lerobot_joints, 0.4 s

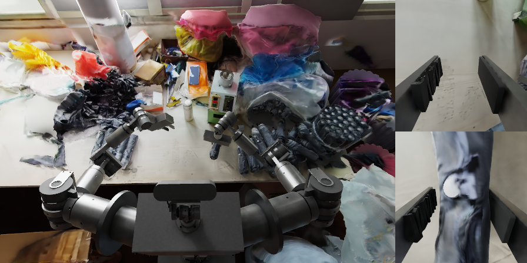R joints 147 -81 -132 -66 27 107 64, 503 -143 55, 19 -2 -98, -28 -96 -4, 49. L joints 36 74 -40 -76 -50 82 -64, 585 155 125, 17 -45 -88, 6 -88 47, 37. Camera -181 -44 1422, 50 2 -87, -1 -100 -2
{"right_j1.pos": 147.1, "right_j2.pos": -81.2, "right_j3.pos": -132.3, "right_j4.pos": -66.3, "right_j5.pos": 26.7, "right_j6.pos": 106.8, "right_j7.pos": 64.1, "right_grip.pos": 51, "left_j1.pos": 35.9, "left_j2.pos": 73.5, "left_j3.pos": -39.9, "left_j4.pos": -75.9, "left_j5.pos": -50.3, "left_j6.pos": 81.9, "left_j7.pos": -64.0, "left_grip.pos": 39}

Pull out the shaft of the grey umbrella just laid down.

{"right_j1.pos": 152.6, "right_j2.pos": -96.8, "right_j3.pos": -134.5, "right_j4.pos": -46.7, "right_j5.pos": 27.8, "right_j6.pos": 93.3, "right_j7.pos": 58.1, "right_grip.pos": 6, "left_j1.pos": 35.9, "left_j2.pos": 73.5, "left_j3.pos": -39.9, "left_j4.pos": -75.9, "left_j5.pos": -50.3, "left_j6.pos": 81.9, "left_j7.pos": -64.0, "left_grip.pos": 38}
